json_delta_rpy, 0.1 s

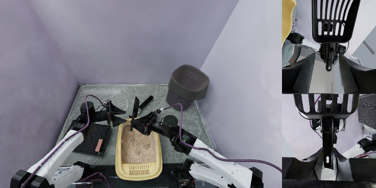R 191 12 331, 50 85 -18, -32 -1 -95, 22. L 242 69 303, 25 -96 -12, 39 -1 92, 55. Camera -50 -2 858, 63 -4 -78, -3 -100 3

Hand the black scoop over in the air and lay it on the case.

{"right": {"grip": 0.00}}
